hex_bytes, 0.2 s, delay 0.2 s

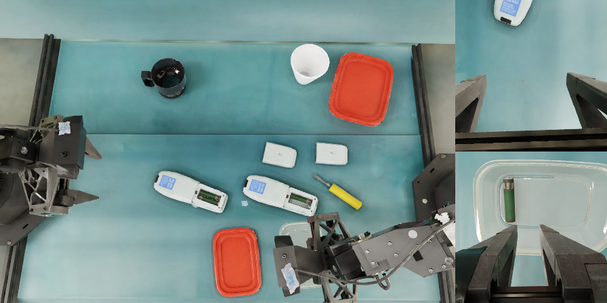R 160 781 21, -18 98 -2, -13 -1 99, 18. L -230 678 159, 46 89 1, 2 0 -100, 66. Camera 835, 0 96 29, 100 0 0

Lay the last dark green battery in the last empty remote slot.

8017F88018008067F7B7680080080080080080001E
